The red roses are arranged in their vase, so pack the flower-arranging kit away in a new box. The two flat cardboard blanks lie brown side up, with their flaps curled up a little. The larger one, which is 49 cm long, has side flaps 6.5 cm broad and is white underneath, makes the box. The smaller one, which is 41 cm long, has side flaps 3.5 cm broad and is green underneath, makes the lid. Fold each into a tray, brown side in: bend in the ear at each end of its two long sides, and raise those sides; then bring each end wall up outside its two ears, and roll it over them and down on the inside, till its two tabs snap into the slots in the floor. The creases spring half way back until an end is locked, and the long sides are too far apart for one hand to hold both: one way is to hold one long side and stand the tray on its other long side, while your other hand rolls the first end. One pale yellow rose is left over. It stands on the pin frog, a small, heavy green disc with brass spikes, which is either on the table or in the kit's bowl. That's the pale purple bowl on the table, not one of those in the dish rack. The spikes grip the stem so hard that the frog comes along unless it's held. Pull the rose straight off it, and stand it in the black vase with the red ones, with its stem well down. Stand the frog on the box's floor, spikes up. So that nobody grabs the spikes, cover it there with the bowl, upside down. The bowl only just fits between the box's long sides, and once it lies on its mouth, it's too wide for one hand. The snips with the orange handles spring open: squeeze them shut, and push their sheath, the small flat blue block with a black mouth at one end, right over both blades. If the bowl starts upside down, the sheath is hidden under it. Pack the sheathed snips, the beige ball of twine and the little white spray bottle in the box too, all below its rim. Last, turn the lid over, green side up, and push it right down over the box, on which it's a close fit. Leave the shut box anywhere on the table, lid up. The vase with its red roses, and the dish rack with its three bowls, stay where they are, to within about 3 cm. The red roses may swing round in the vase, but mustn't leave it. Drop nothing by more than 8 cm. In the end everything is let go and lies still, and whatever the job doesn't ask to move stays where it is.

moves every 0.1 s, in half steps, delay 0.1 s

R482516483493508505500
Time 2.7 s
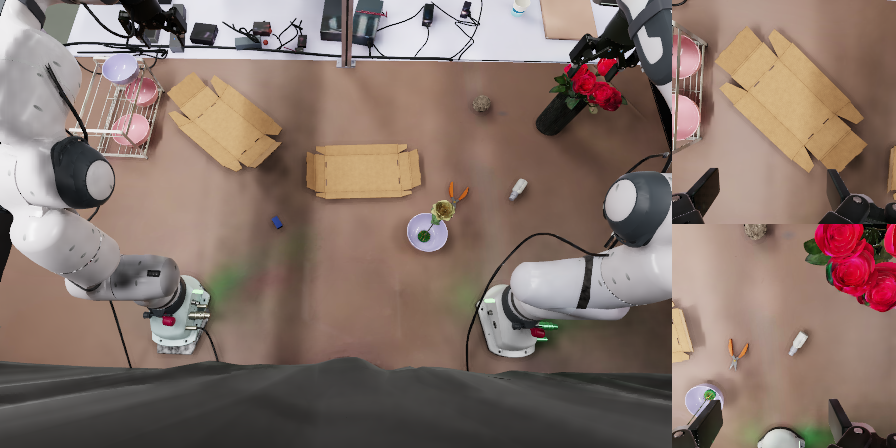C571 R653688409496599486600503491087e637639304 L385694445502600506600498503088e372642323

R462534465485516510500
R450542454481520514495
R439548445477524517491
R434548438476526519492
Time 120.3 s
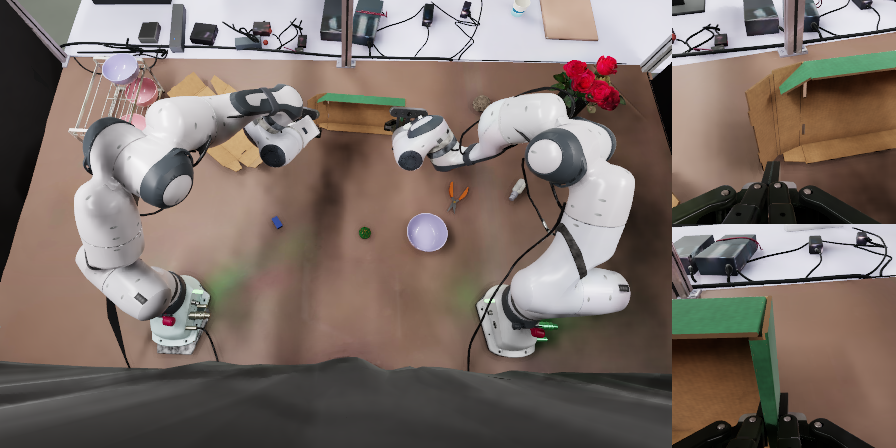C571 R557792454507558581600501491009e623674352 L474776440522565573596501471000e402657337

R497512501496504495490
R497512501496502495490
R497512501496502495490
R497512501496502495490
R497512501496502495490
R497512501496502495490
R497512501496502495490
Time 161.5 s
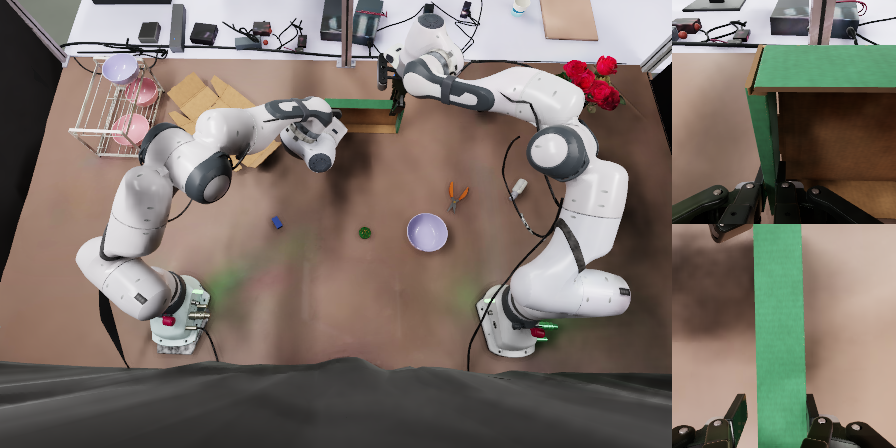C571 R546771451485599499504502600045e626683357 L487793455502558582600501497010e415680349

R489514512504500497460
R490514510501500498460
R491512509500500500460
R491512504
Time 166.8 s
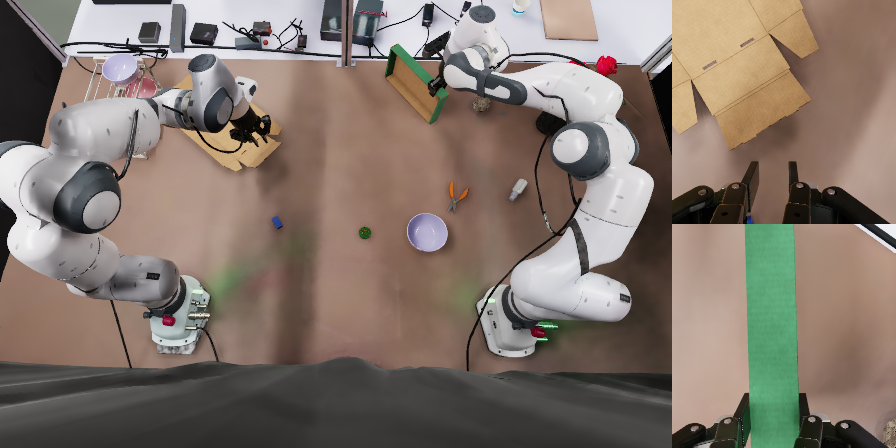C571 R587771468493599512581499559040e638677354 L434761411522598499593479530028e379640316

R530504480 L390498480502480467500
R530506480 L400498483505480471500
R530506480 L392498481507478472505
R531506478 L391498478509478468505
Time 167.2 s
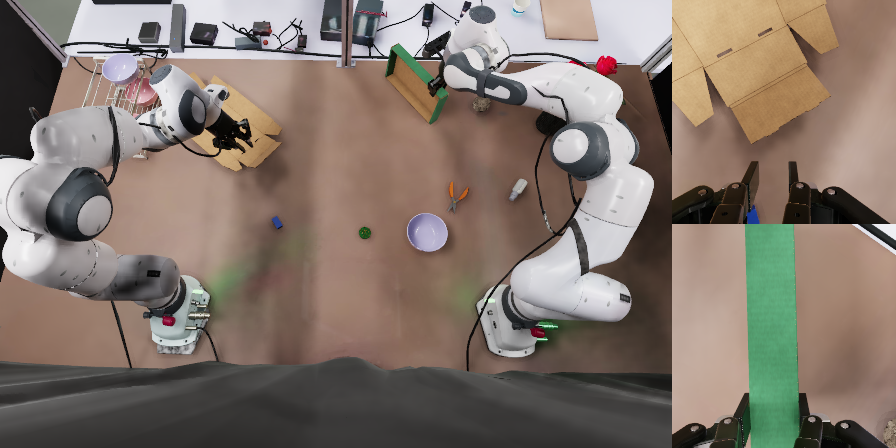C571 R587771469493599512582499558040e638677354 L423762407539592499586464536028e376638310

R531506478 L400496478509480471500
R531506478497504498526 L395500475512478470500
R531506478497504498526 L394500473513474468500
R531506478497504498526 L406498475513476473500
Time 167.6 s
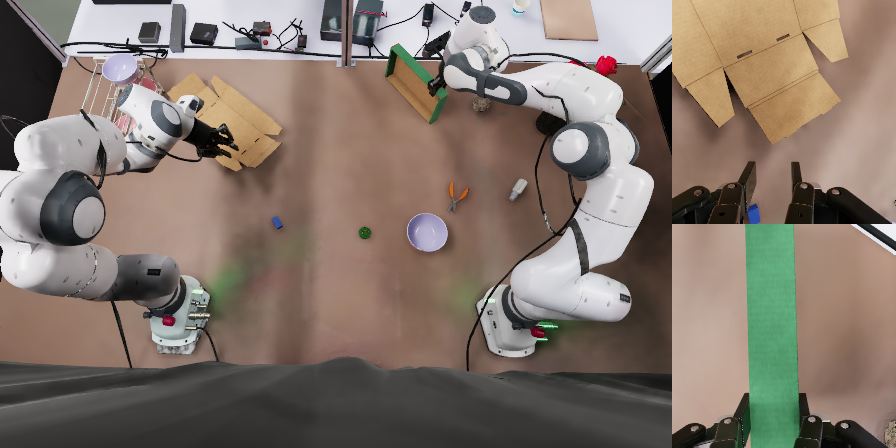C571 R587772469493599512582499558043e638677354 L412764404554584506576449541033e373637306

R528490479498504499519 L403508480515474474500
R520464484500502500507 L402514486520470472500
R512452486 L420514492517474478500
R507444488 L419530501520472481500
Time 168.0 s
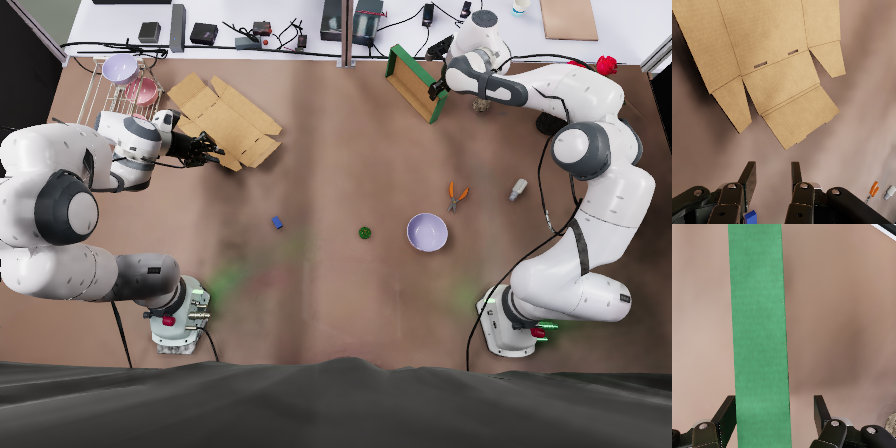C571 R590774467493599511583499556065e639676353 L400767402564575519563435544033e371637304

R505444487 L425544515521468482500
R505452487 L431548521520472484500
R504434484 L431570525518470487500
R504420484 L432578531517468491500
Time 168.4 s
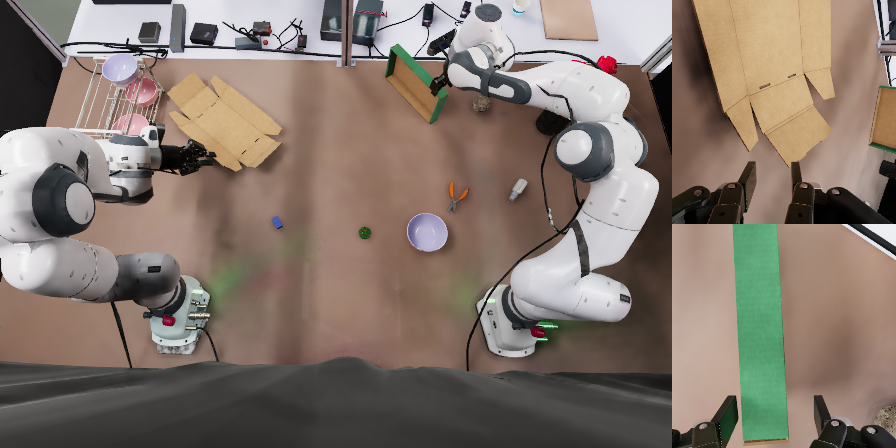C571 R590768468494599513583498556065e639673352 L393771402567565535551425542033e369637307

R504410484 L435582530516468493500
R503422486 L446566523510476494500
R503444490 L453558519508478498500
R502466492496496500500 L456550521509480500500
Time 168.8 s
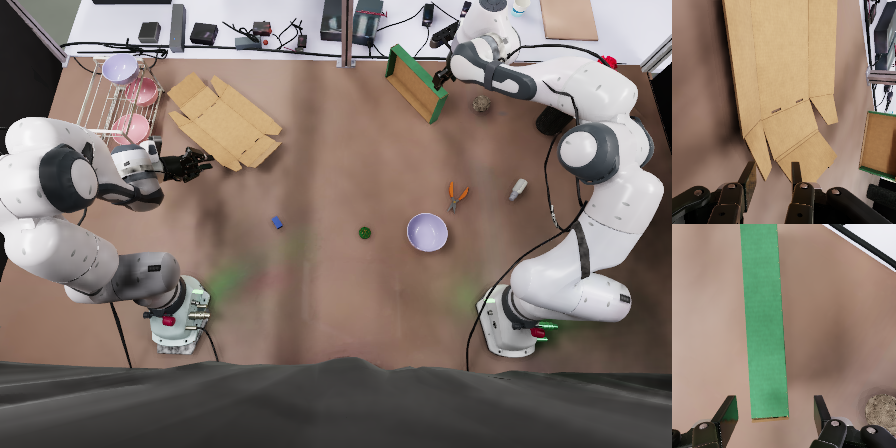C571 R590759467495599513584497555065e638670349 L389780405565559548543420541033e366640317

R501480494496496500500 L459546520509480500500
R499482493495496502500 L461544517507482499500
R500482496496496503500 L463540513504482500500
R499482497 L461538512504484500500
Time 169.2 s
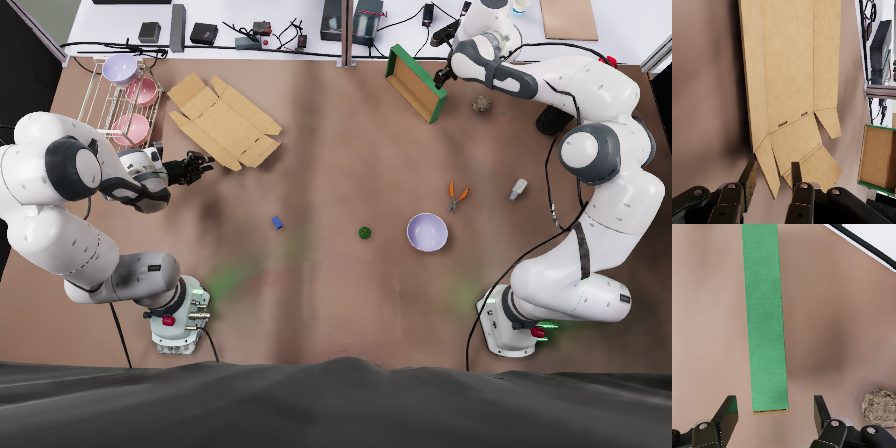C571 R591758466495599512583497555065e638669349 L388785406562556555540418540033e365642323

R500486500 L461534512504484500500
R500492500 L462532511504484500500
L462534511503484502500
L463530509503486502500
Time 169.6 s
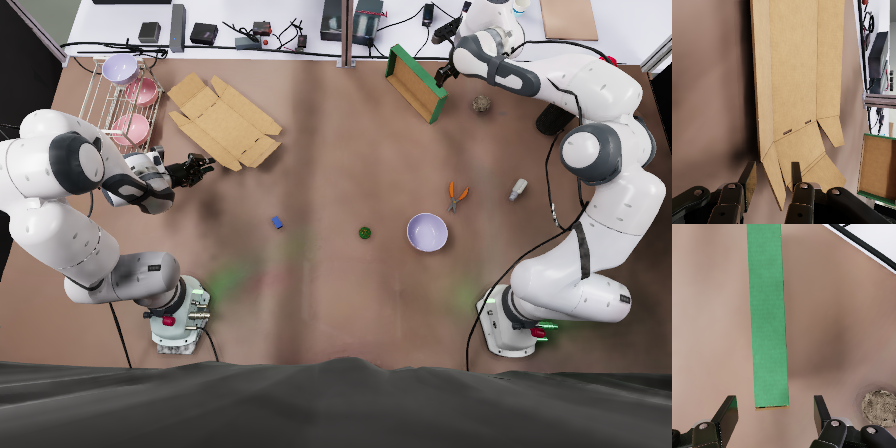C571 R591756466494599511583499556065e638669349 L387789407559555559538416540033e365643326

L466524508502490501500
L467520506500492500500
L466516508500492500500
L465514506500492500500
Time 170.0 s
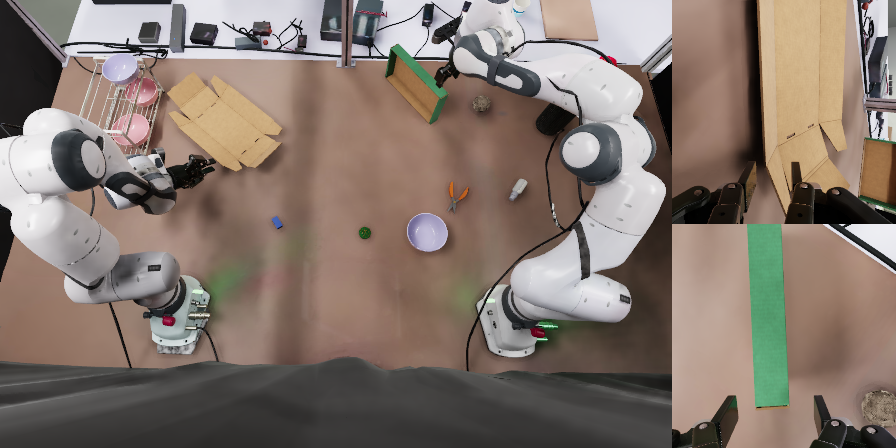C571 R591756466494599511583499556065e638669349 L387790408558554560538416539033e364644329

L466514504500492500500
L470512504500492500500
L480510503
L492506502
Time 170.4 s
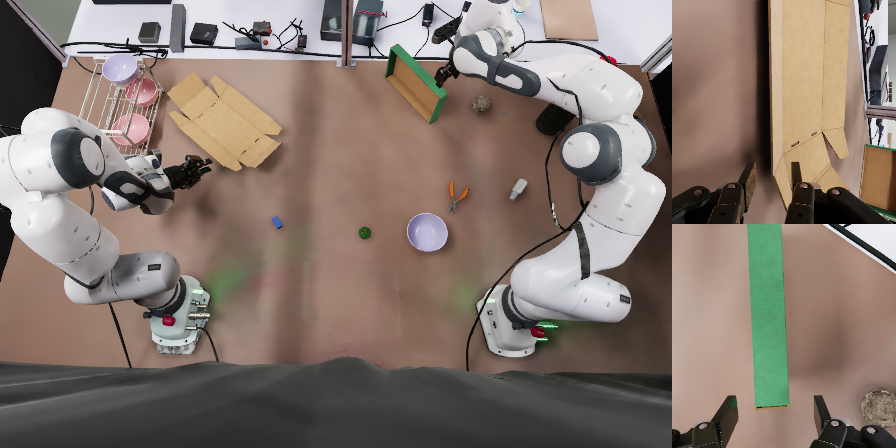C571 R591756466494599511583499556065e638669349 L383791408556554562537416540033e363645330

hold
L504498500
L504496500
L505496498
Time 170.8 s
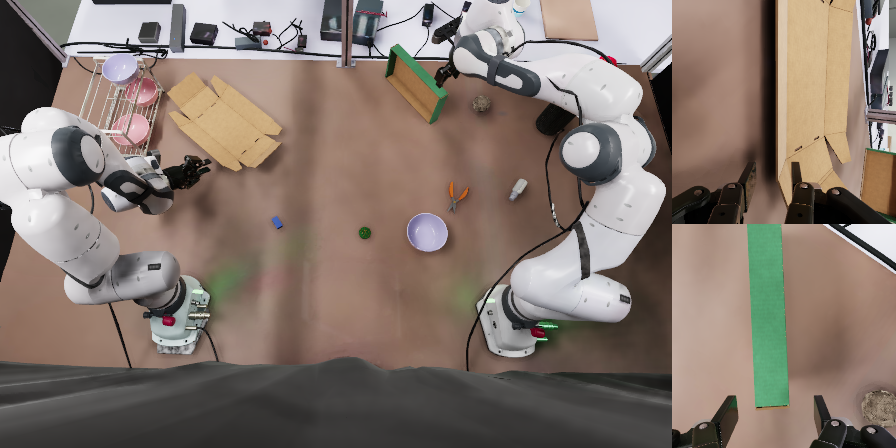C571 R591756466494599511583499556065e638669349 L382792409556554563536416541033e363645331

L505498498
L505498498
L505498498
L505498498
L504498497
L503498499
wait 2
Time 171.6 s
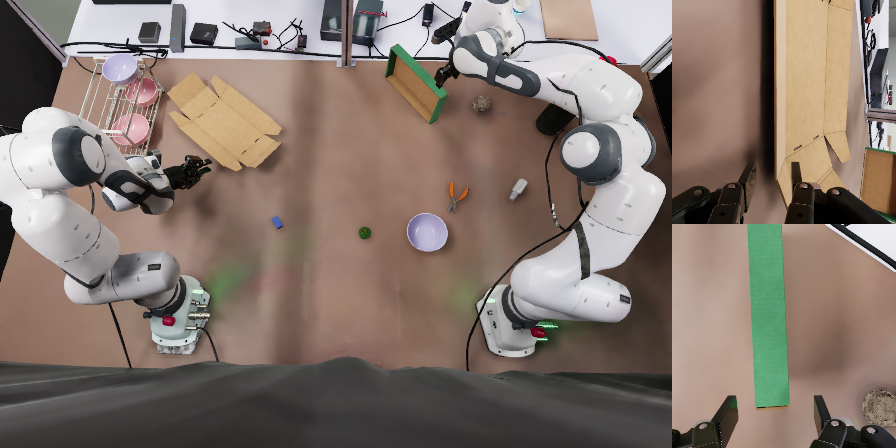C571 R591756466494599511583499556065e639669349 L383792409556554563536416540033e363646331

hold
L498520512
L495542525
L495548541
L496554553
L495548562
L497540563
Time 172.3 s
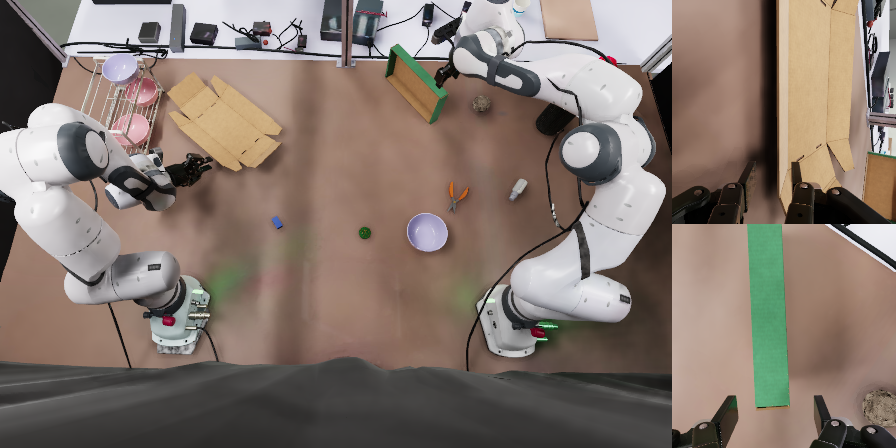C571 R591756466494599511583499556065e639669349 L382796413556554563536416540033e362648335

L497530546
L505524537
L511520529
L516516525
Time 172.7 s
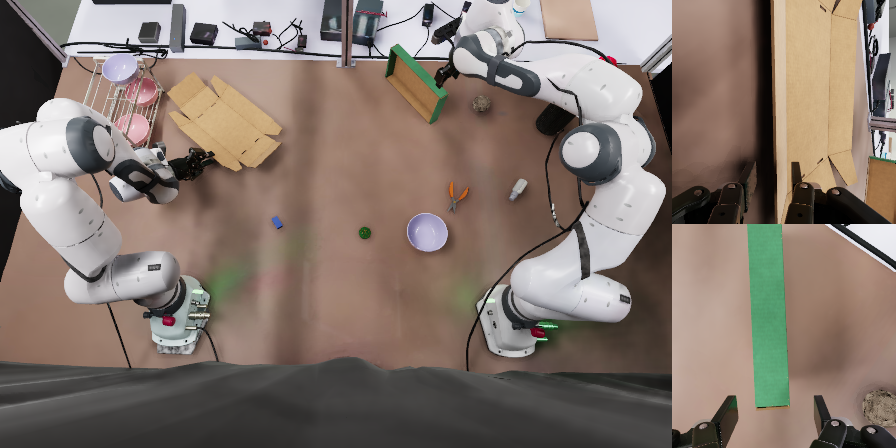C571 R591756466494599511583499556065e639669349 L382798420556554563537416539033e362652341

L511516518
L507516516
L506518515495500502500
L505518516493498501500
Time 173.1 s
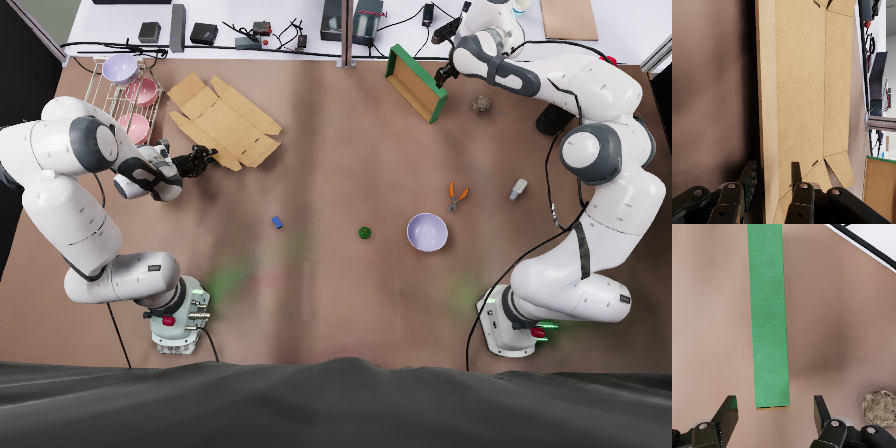C571 R591756466494599511583499556065e639669349 L385798423557553563537415538033e363653342

L506518517493498501500
L506518517493498501500
L502518513493498501500
L500518509493498501500
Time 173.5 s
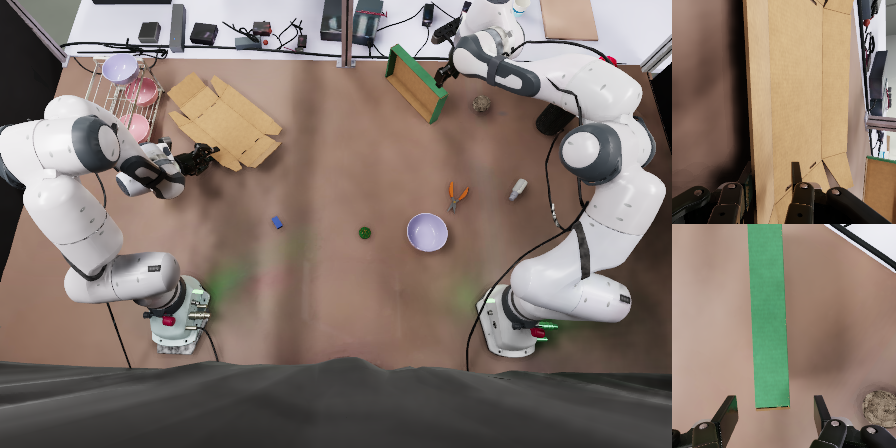C571 R590756466494599511583499556065e639669349 L387798425557553563537415538033e364653343

L495518504493498501468
L495518504494498499468
L494518503494496499469
L495516504494496499486
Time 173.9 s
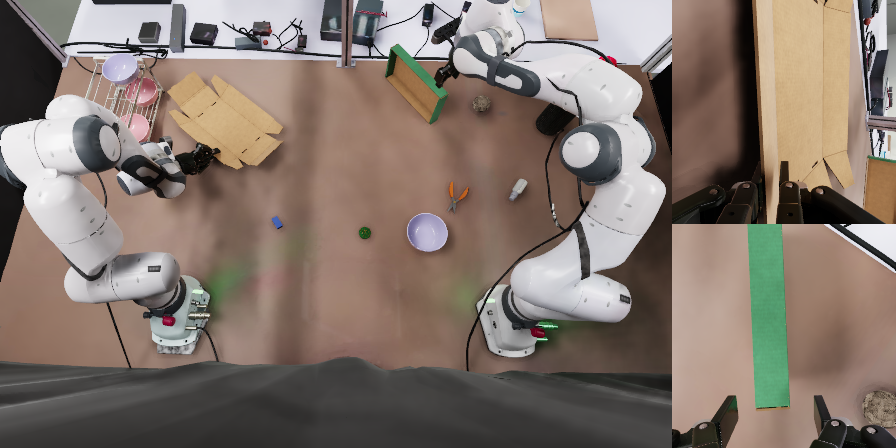C571 R590756466494599511583499556065e639669349 L387798425557553563537415538009e364653343

L495514504494498499500
L496510503
L497506501
L498504499
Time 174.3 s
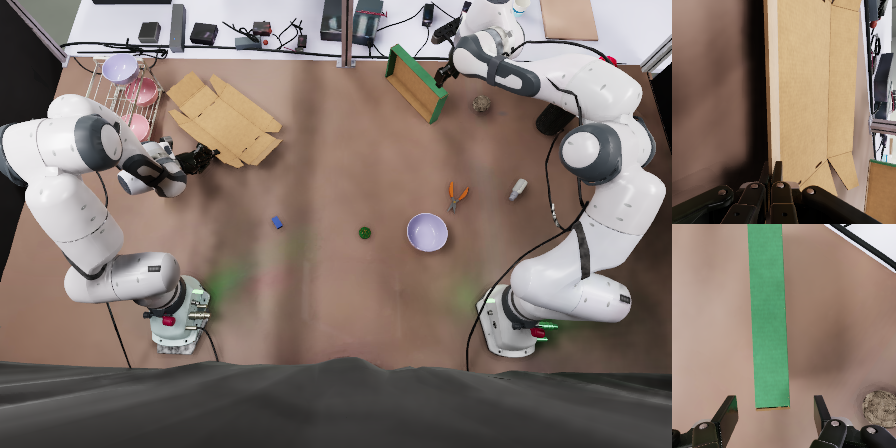C571 R590756466494599511583499556065e639669349 L387800426556554563536416540004e364654344

L500504496
L500504496
L500504496
L500504496
L500504496
L500504496
L500504496
L500504496
L500504496
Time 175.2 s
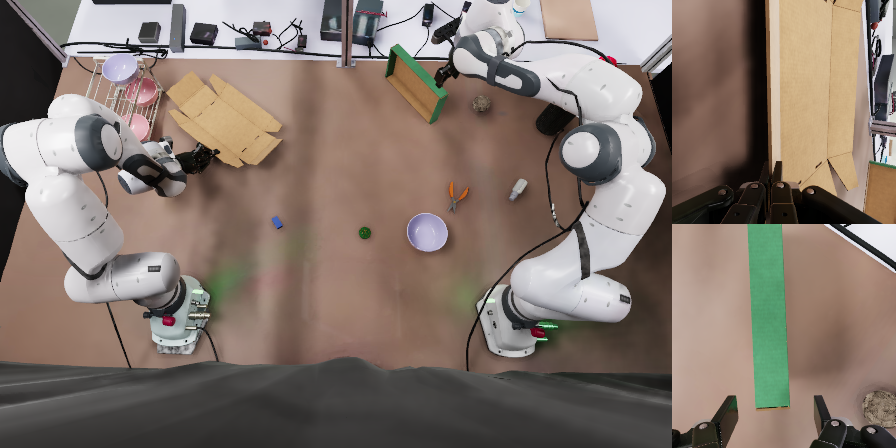C571 R590756466494599511583499556065e639669349 L386800426556554563536416541004e364654344

L500504496
L500504496
L500504496
L500504496
L500504496
L500504496
L500504496
L510476499489500512497
L519450504478500522497
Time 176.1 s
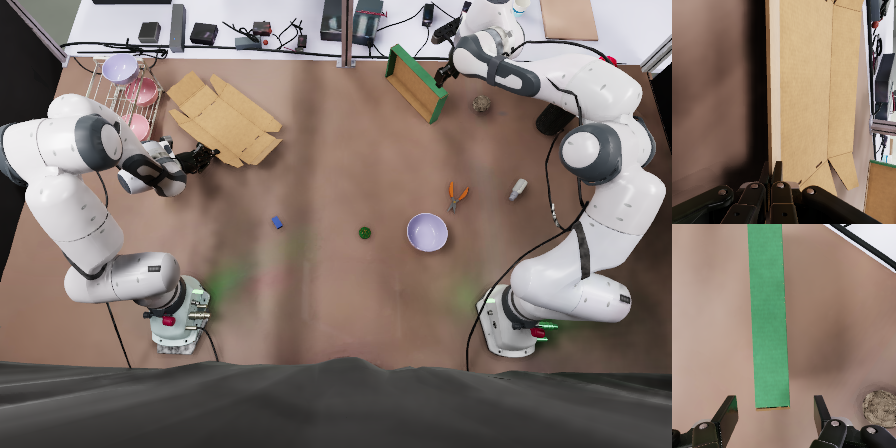C571 R590756466494599511583499556065e639669349 L387800426556555562536416541004e364654344

L519446504478500522496
L528426504477510524496
L533406507482520520496
L530388517485528519496
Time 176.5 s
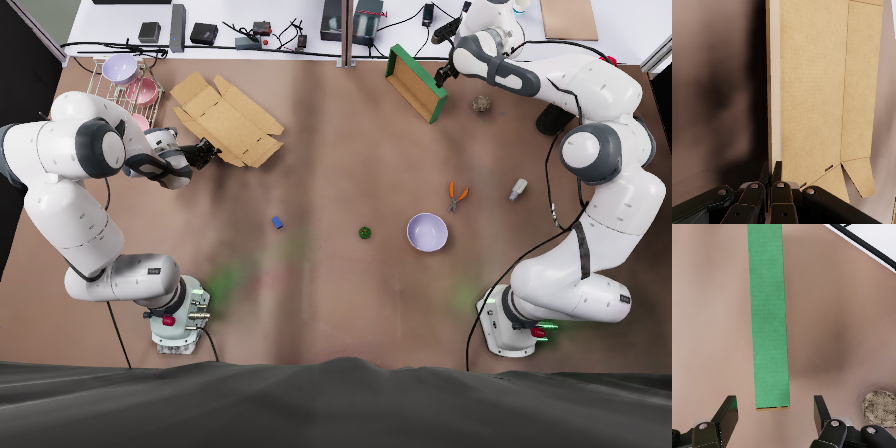C571 R590756466494599511583499556065e639669349 L389797425551570550549428550004e368651339

L530376524490532517497
L534374521493534517497
L537376516493536517497
L538382510495538518497
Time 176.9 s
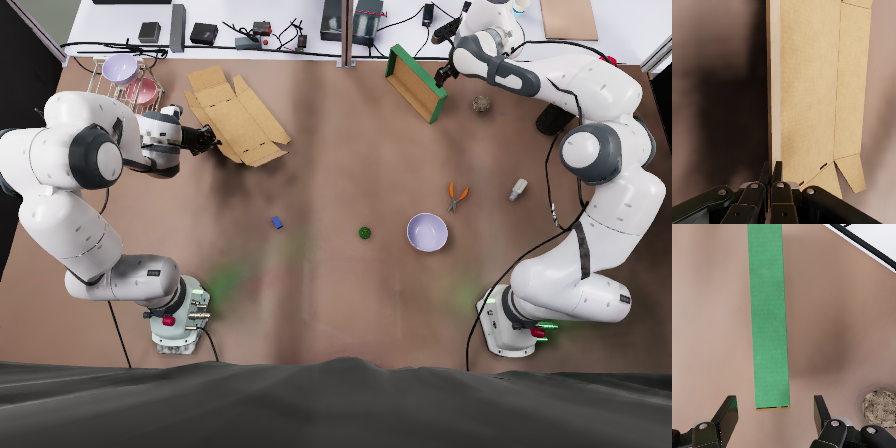C571 R590756466494599511583499556065e639669349 L392786428550581532567441545004e371646333

L542382507494540515497
L545386502492542514497
L543386501492542514497
L543390501494542515497
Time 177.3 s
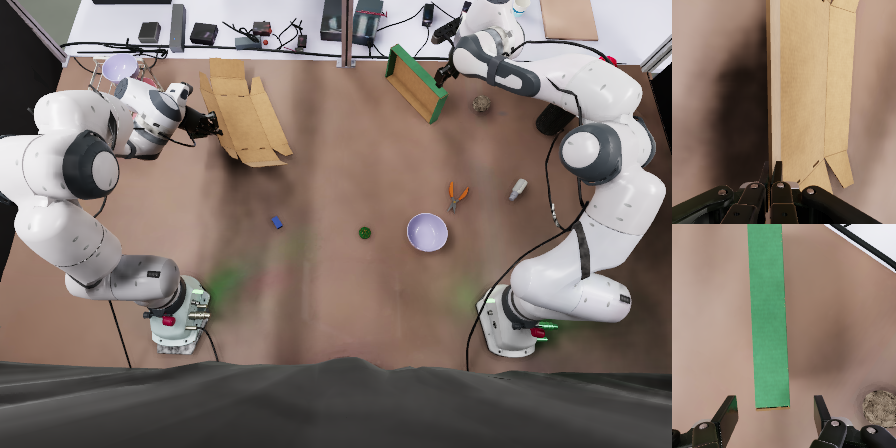C571 R590756466494599511583499556065e639669349 L397774430544588517583453530004e372644328

L547394499494542515497
L550400496496542516497
L553404495496542516497
L555406492497544517497
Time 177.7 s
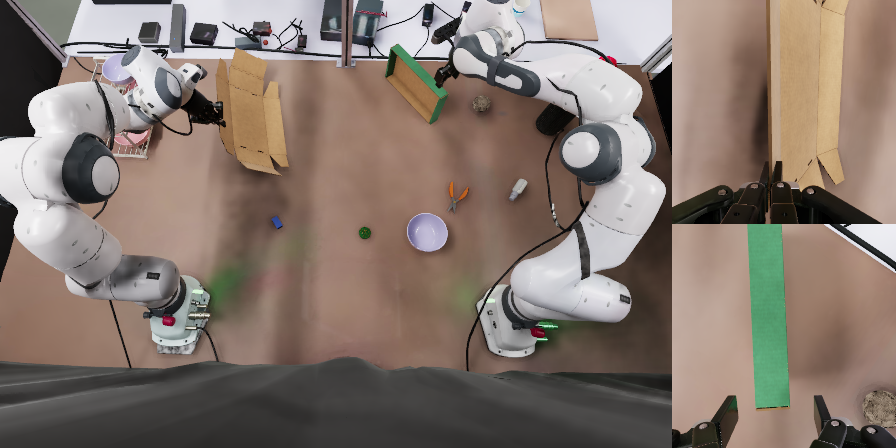C571 R590756466494599511583499556065e639669349 L402764432536593505593464510004e373643326

L558408491499544518497
L560414490499544518497
L565418491499544518497
L568424490501544519497
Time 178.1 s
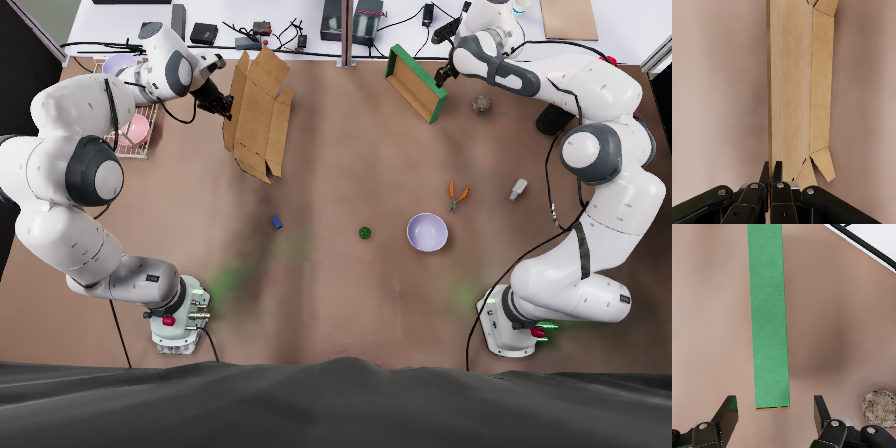C571 R590756466494599511583499556065e639669349 L410755432525597497596475486004e375643326

L569430491504544518497
L574438491504546518497
L576444492505546516497
L578450491505548516497
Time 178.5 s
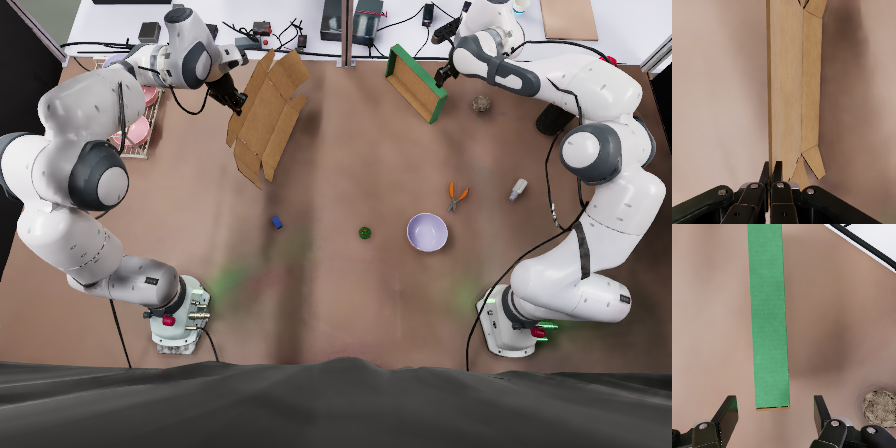C571 R590756466494599511583499556065e639669349 L420748432512599496592487463004e379643325

L578452491505550516497
L579454489507550516497
L582456489507550516497
L581456486510550515497
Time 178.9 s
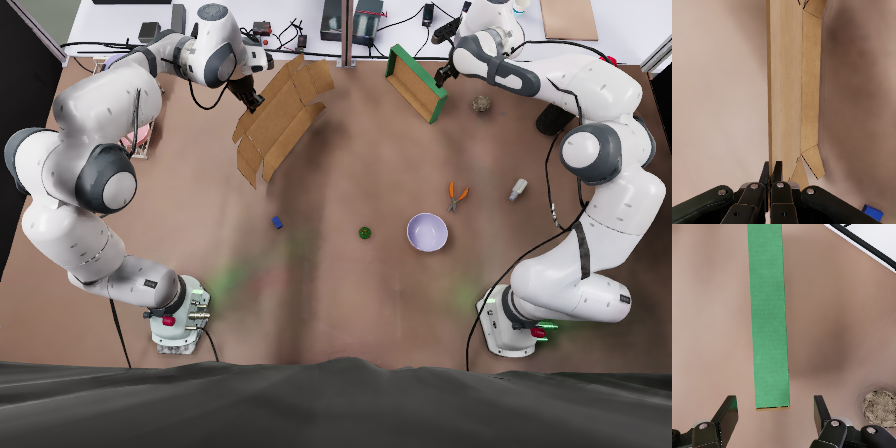C571 R590756466494599511583499556065e639669349 L432745431501600500581499441004e382644326

L581456486510550515497
L581456486511550513497
L580456488511550513497
R504488472502500492492 L572458490510546510497
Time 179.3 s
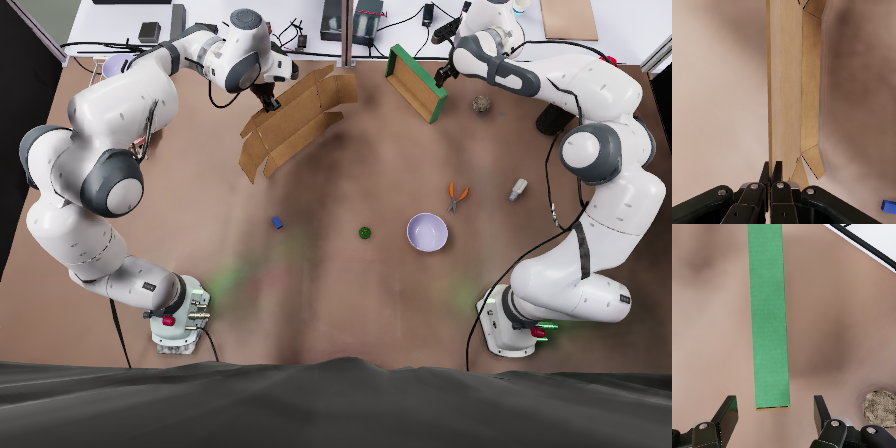C571 R590756466494599511583499556065e638668348 L445742430494599508563510423004e386645327

R508476445504500484492 L564460492511540509497
R513466420506502476492 L556462495510536506497
R516468431506502478500 L536466497507524504497
R513476424510502474488 L540466497505526503497
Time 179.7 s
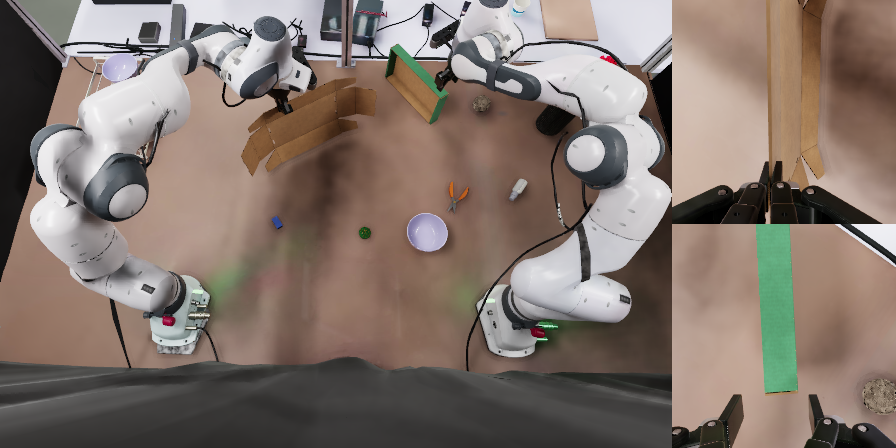C571 R590754460499599512583494556057e638663344 L455740429491598516545518413004e389646326

R508486420515504469489 L548464497508530502497
R505496422517504470490 L554464498508532502497
R496500413522506469490 L563464494504536500497
R490498412527504469490 L566466493503538499497
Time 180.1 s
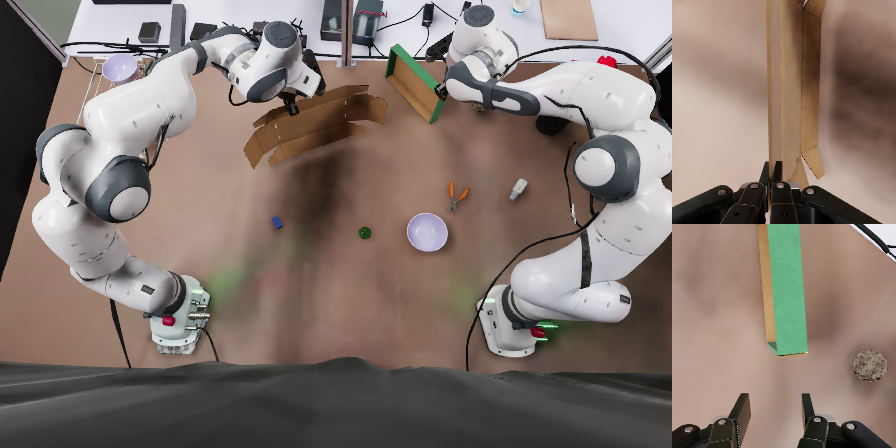C571 R590752448512598517583480553046e635654334 L462738429492597521532522408004e390646326

R490496419527504472490 L561466498501536498497
R489494418532502476490 L561470502500536500497
R489492421535502478489 L560474504498538499497
R490492428535502483491 L560476504498536499497
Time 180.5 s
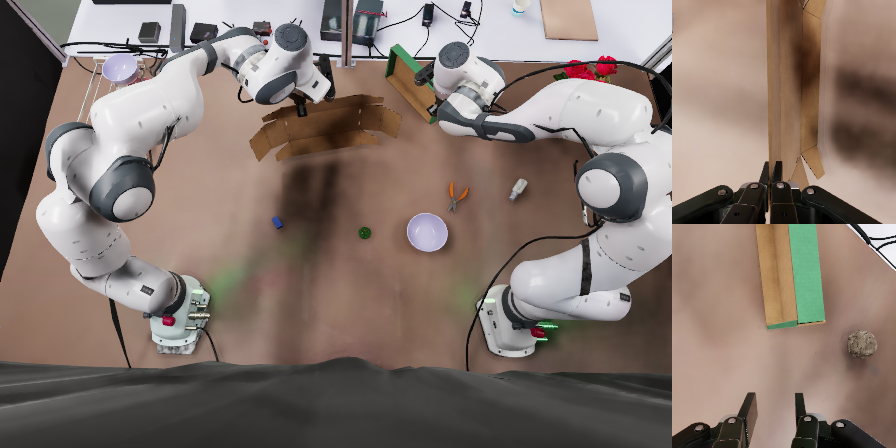C571 R587754435525592529580464547030e630647323 L471737428496597523514523404004e392647328

R490490440532500488490 L557484509498526499497
R491486454527500492491 L553490511499516497497
R493482471523498497491 L548494513501510498497
R494482483520498497500 L541494514501506498497
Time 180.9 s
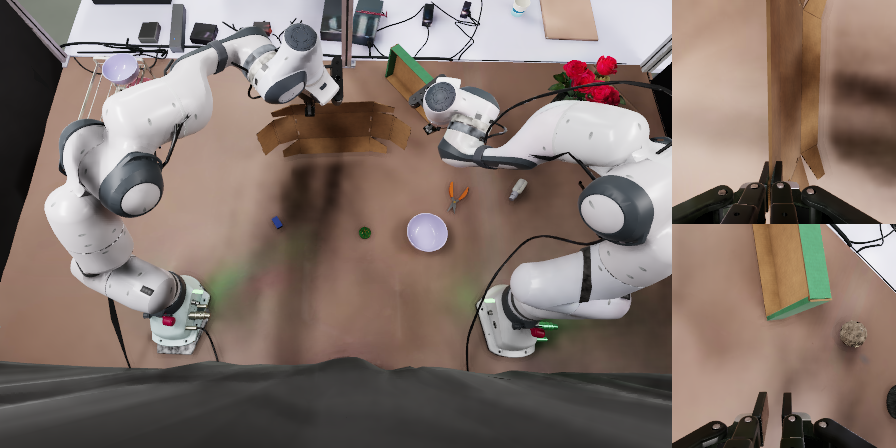C571 R585756424531586540579453540015e626642313 L479738429498597523502523403004e395650331

R491482491519498499500 L535490511
R490482497516498500500 L529484509499504497497
R488480498514498499500 L526480507
R488480500514496499500 L521478507
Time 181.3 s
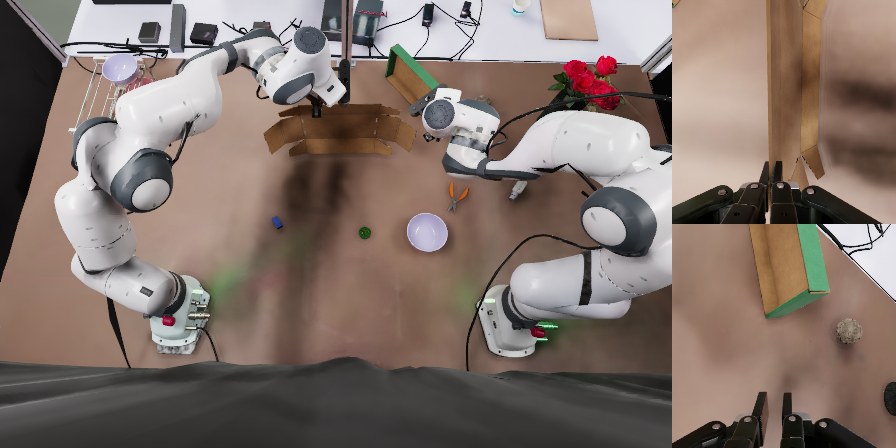C571 R585756420531583545579450537016e625640309 L484742431499597523499523403004e398653335

R486478501514496499500 L520478505
R486478501513496501500 L520478505500502500497
R486478504512498500500 L515476502
R488476509509498500500 L512474500
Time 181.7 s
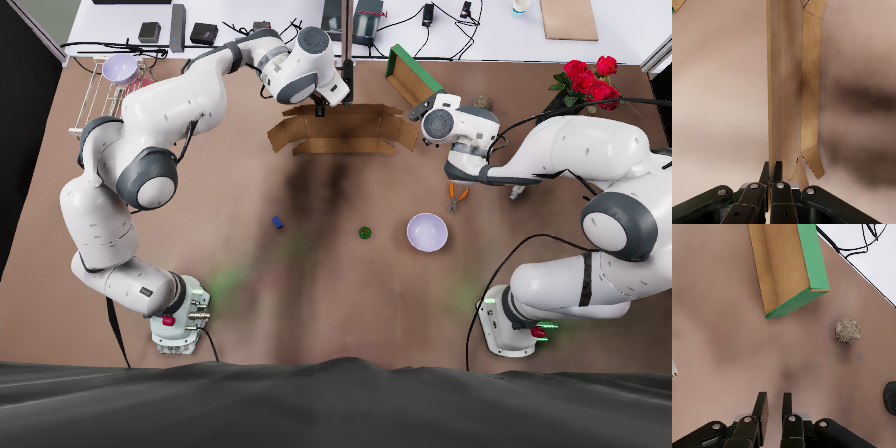C571 R585757418531582548579449535016e625640307 L486743432500597523499523403004e399655336

R488476514507496499500 L505472498
R487476515507496499500 L502470497
R487476515507496499500 L500470496
R487476515507496499500 L498470495
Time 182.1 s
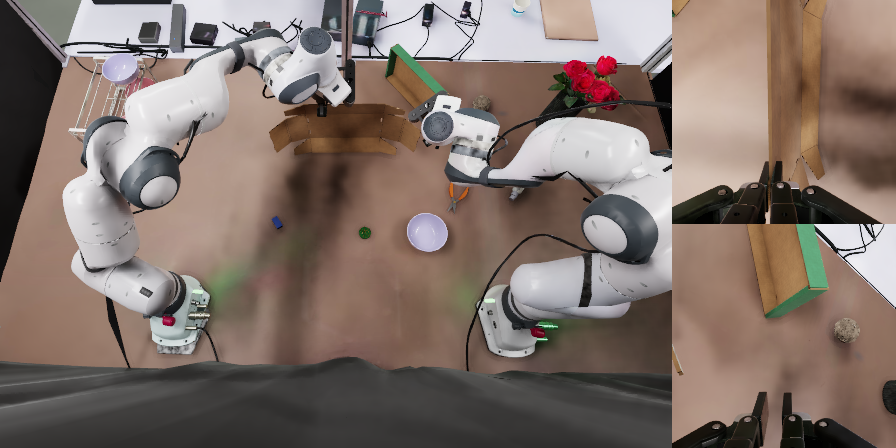C571 R585757417532581549579449534016e625640306 L487743432500597523498523403004e400656337

R489478515504498500500 L497472494
R491484511 L498480492
R494490510 L496486491
R496498507 L496494491
